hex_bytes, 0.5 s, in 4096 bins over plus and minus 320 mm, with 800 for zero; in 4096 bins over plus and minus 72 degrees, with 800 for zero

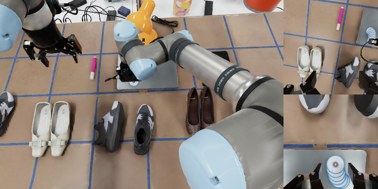R -67 754 427, 0 100 -1, -100 0 -4, 58. L -277 489 341, -5 100 -4, 98 6 18, 87. Camera 815, -4 91 42, 100 4 0

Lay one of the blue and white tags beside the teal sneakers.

8017FF8267FD80480D58C800800800800800800007
